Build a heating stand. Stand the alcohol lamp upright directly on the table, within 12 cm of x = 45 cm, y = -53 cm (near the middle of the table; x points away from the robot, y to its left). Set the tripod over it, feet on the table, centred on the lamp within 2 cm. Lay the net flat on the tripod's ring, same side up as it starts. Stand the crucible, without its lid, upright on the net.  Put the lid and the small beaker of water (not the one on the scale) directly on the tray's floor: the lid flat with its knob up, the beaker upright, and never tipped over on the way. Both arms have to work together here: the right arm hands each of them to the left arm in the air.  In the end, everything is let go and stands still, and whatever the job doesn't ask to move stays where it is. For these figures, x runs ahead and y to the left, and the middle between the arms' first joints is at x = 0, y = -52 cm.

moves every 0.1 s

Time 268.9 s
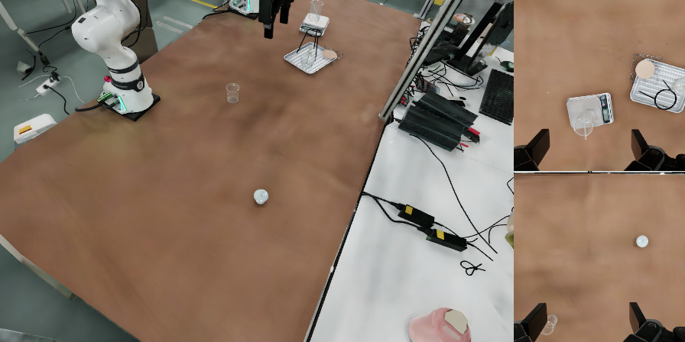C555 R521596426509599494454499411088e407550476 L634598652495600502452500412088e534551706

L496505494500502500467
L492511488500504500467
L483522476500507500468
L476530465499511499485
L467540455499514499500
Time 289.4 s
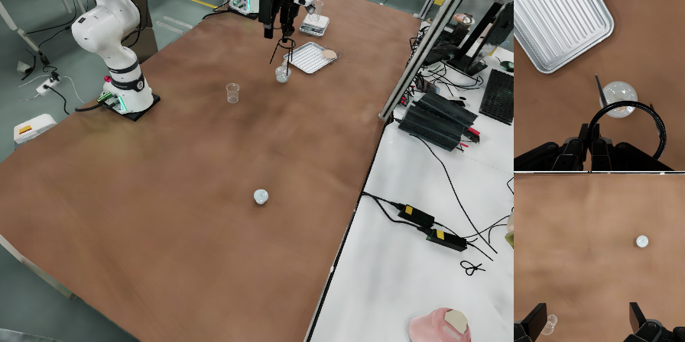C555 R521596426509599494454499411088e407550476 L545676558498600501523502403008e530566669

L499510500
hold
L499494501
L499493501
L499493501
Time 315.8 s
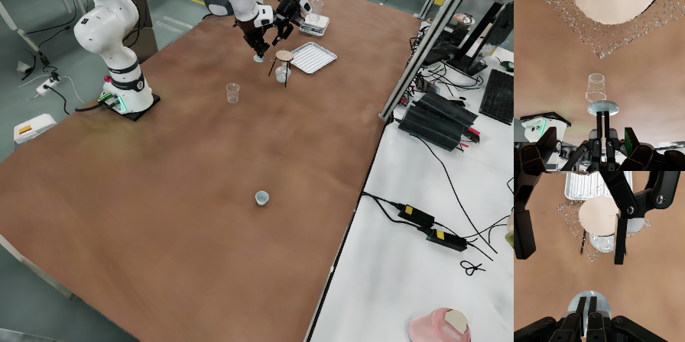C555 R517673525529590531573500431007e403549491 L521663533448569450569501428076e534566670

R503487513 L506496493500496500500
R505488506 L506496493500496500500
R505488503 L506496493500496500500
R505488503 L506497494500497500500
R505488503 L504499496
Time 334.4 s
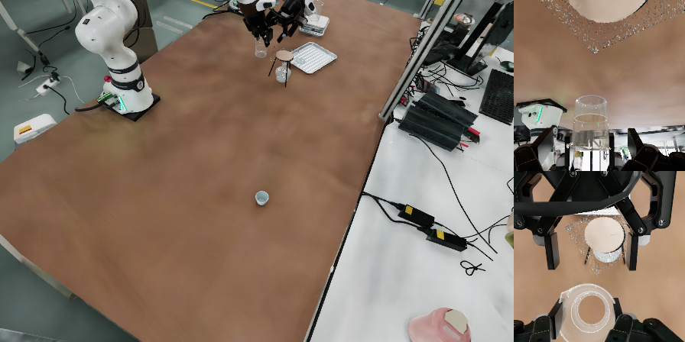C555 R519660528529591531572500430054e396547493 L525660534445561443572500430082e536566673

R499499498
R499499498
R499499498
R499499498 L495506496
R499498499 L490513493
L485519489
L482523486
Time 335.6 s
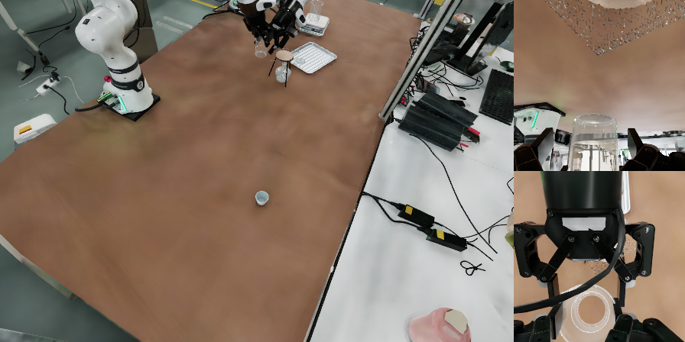C555 R519660527529591530572500430054e396547493 L516670527445561444572501431082e538572665

L497505494
L499502497500501499460
L499500499500501499460
L499500500500501499460
L498501500500501499460
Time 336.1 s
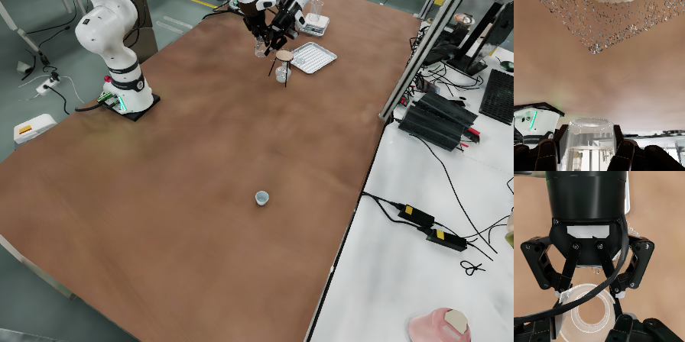C555 R519660527529591530572500430054e396547493 L516670526445561443572501431052e538574664

L498501501500501499460
L498501501500501499460
L498501501500501499460
L498501501
L498501501
L498501501
L499501501
R500501500500501500525
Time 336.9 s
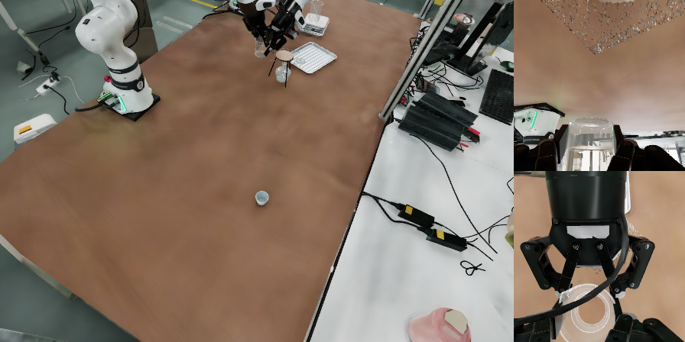C555 R518660527529591530572500430054e396547493 L516671526445561444572501430052e538574664

R501500500500500500525
R501500500500500500525
R501499500500500499519
R502499499500500499507 L500498500
R502500499 L500497500
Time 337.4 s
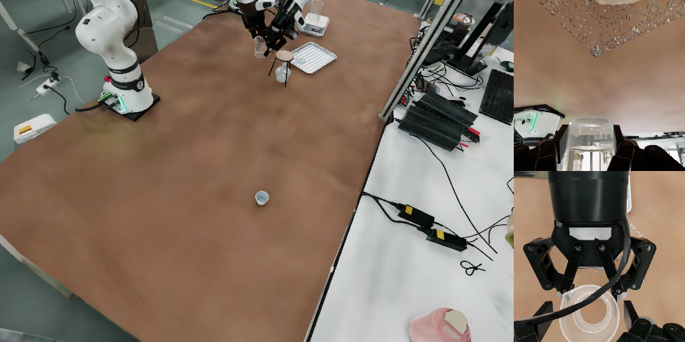C555 R518660528529591530572500430078e395547493 L516671526445562444572500430052e537574664

R502500498 L500497501
R502500498 L500498501
R502500498 L500498501
R502500498 L500498501
R502500498 L500498501
R502500498 L500498501
R499491496 L500498501
R496482493 L499498501
R492473481500501500500 L506499508
R487467471 L513500515
R489481448499501502500 L524500527
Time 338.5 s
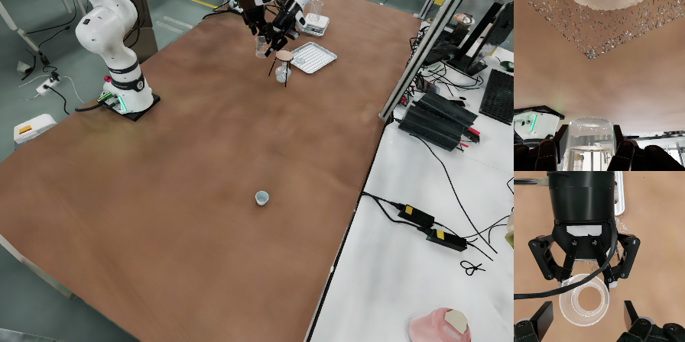C555 R517653522530591530570500429078e390547493 L518672526445562444571499430052e538573664

R492497429498501502500 L533500539
R496515415498501503500 L543499550
R499526409498501504500 L549498557
R502529409498501504500 L556496563
R505531411498500504500 L559496566
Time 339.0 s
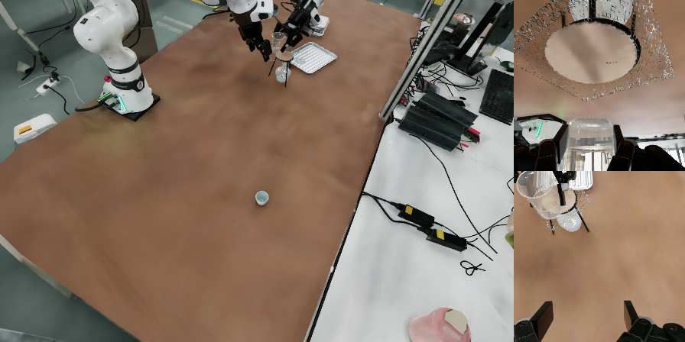C555 R515655489531592525565499424078e388547490 L537673541445562444571499429052e543569673

R508532413498500504500 L561495567
R510532414498499505500 L561496567
R513531414499499505500 L561496566
R516530413499499504500 L560497565
R517531411499499504500 L560498564
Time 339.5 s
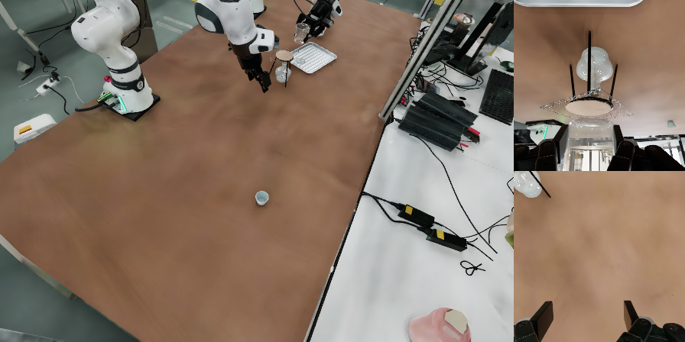C555 R515664456528594520561498421078e398548482 L565673564445561443572500430052e548565684

R516532410499499504500 L559499564
R516532410500499505500 L557505561
R516532409500500505500 L555509559
R516533408500500504500 L544519548
R516534408499499504500 L535527537
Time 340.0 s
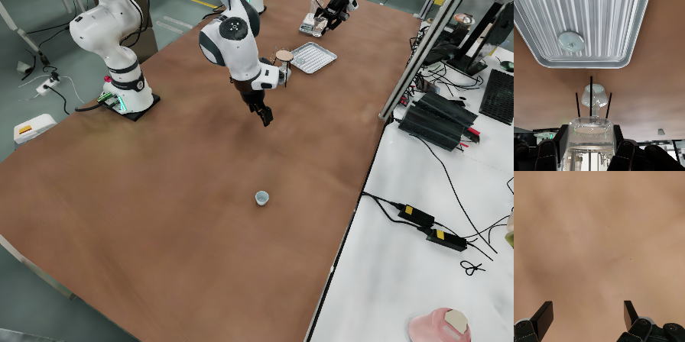C555 R517671425526595517557499418078e411552470 L587675585446562443572500431052e552564691

R515535408499499504500 L522539524
R515535408500499504500 L514547515
R515535407500499504500 L508554509
R515536406500499504500 L507557506
R515543414500499504500 L507558505
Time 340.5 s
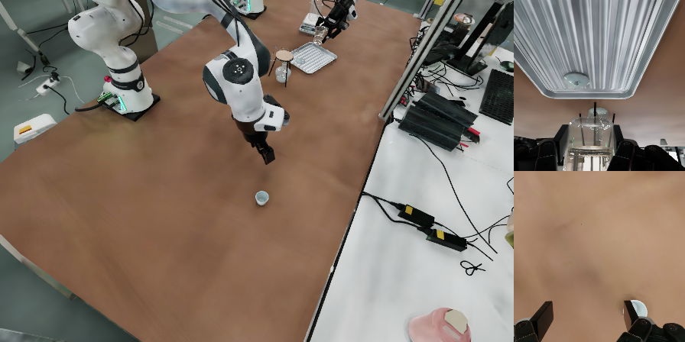C555 R518680388523596513553499415078e424564454 L593692593445562444571500430052e561572690

R514550423500498503500 L507557504
R513557446500497502500 L507549503
R511561465501497502500 L506541503
R509553483501496501500 L505530501
R509542491501496500500 L504522500
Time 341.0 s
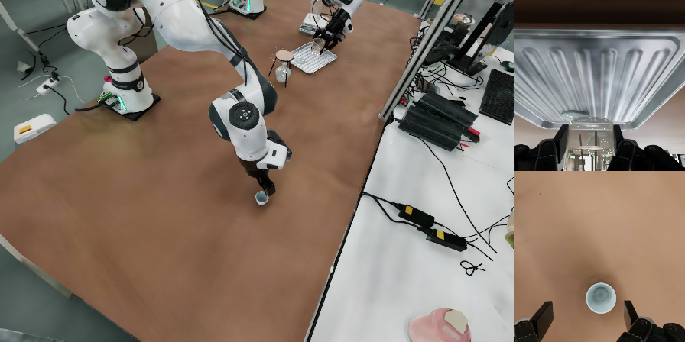C555 R520696372520597512552500414078e433577442 L594707595444561444571501430052e568581687

R508527494500496499500 L503516499
R508517495500496499500 L503514499
R507511496500496499500 L502515499
R507511497500496499500 L501516499
R506512498501496499500 L501514499
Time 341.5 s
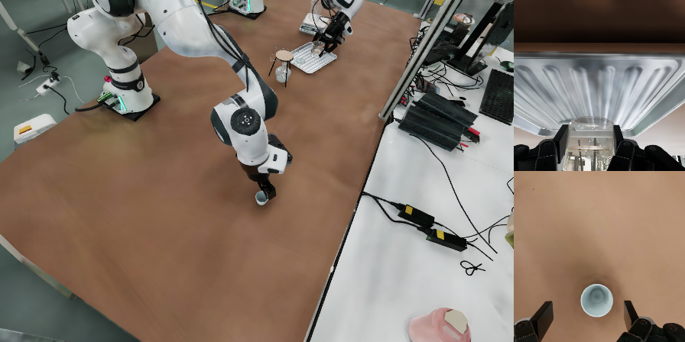C555 R521698371520597512552500414078e434579441 L594711595444561444571501430052e569583687

R505513499501497499500 L501511499
R505513499501497499500 L501508499
R504513499501497499500 L501506499
R505513499501497499500 L501506500
R505513499501497499500 L500505500
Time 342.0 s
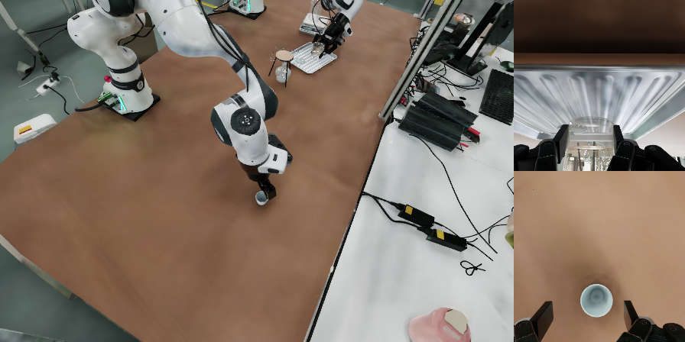C555 R521698371520597512552500414078e434580441 L595712595444561444571500430052e570584687

R505513499501497499500 L499504499
R504513499501497499500 L499503499
R504513499501497499500 L499502499
R504513498501497499500
R505511498501497499500
